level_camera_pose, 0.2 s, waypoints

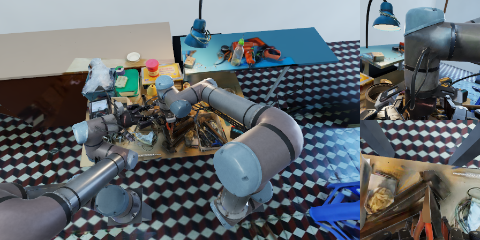R -62 888 482, 3 99 -14, -97 0 -22, 45. L -130 706 458, 80 32 51, 58 -16 -80, 64. Camera 1006, -1 86 50, 100 1 0
R485722371503599486403500478045 L467676365580532551558484420064

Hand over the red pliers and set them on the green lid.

R485723370503599487403500477046 L467676365580532551558483420064
